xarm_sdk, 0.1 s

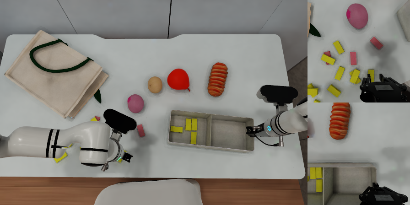R 267 -343 64, 0 0 -100, -12 -99 0, 2. L 207 115 41, 3 -3 -100, -46 -89 1, 32. Camera 149 -6 841, 30 1 -96, -1 -100 -1
right.set_servo_cartesian([267.3, -343.5, 64.2, 179.9, 0.2, -6.8])
right.set_gripper_position(26)
left.set_servo_cartesian([207.5, 115.3, 41.5, 179.4, -2.0, -27.1])
left.set_gripper_position(428)

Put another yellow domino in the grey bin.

right.set_servo_cartesian([267.3, -343.6, 64.2, 179.9, 0.2, -6.9])
right.set_gripper_position(0)
left.set_servo_cartesian([203.5, 122.2, 37.4, 179.6, -0.7, -28.0])
left.set_gripper_position(434)
